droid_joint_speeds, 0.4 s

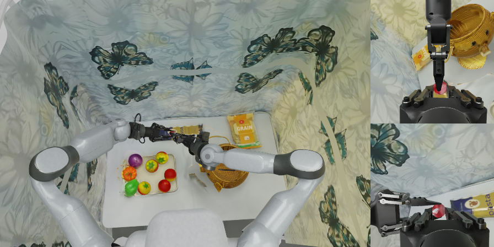R joints 33 42 -89 114 142 13 21, 538 13 235, 59 56 -58, 13 -77 -62, 27. L joints -50 -58 116 -86 -46 -27 17, 540 22 233, 14 -77 -62, -80 29 -53, 27. Camera 76 -46 1386, 41 -1 -91, -6 -100 -2

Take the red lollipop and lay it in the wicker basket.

[-0.01, -0.01, 0.00, 0.00, 0.00, 0.00, -0.02, 1.00, 0.00, 0.00, 0.00, 0.00, 0.00, 0.00, 0.00, 0.40]
